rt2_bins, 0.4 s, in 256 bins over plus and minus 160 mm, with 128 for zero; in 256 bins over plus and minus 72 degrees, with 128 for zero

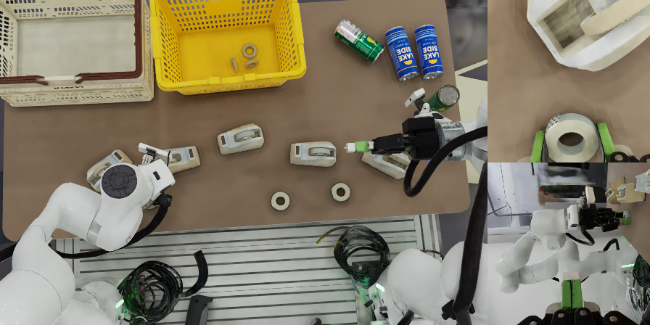R 334 -267 214, 0 100 0, -1 0 -100, 3. L 268 242 14, 0 1 -100, -26 -96 -1, 44. Camera 112 1 1420, 17 0 -99, -6 -100 -1

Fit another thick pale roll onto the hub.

0 128 128 128 128 128 128 255 128 127 139 128 128 128 242
